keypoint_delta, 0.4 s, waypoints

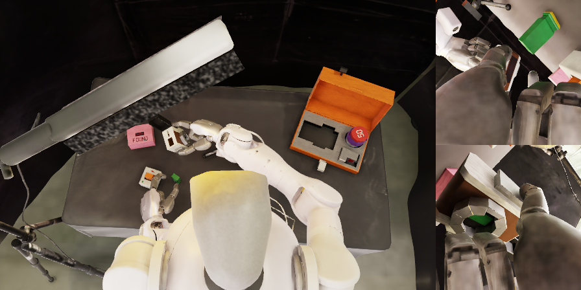R -143 1141 430, -80 52 -29, 35 2 -94, 78, tips -49 -60 200, -48 -154 197, -18 -80 97, 2 -80 89, 20 -86 80. L -178 1197 296, 48 53 70, -82 0 57, 43, tips -44 77 198, -40 129 199, -16 78 99, 5 79 94, 23 83 83. Camera 1272, -1 94 34, 100 1 0

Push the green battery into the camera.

R500500500504500489496499512t500501500i500500500 L515526522497499502504499497t500501500i500499500m500500500r500500500
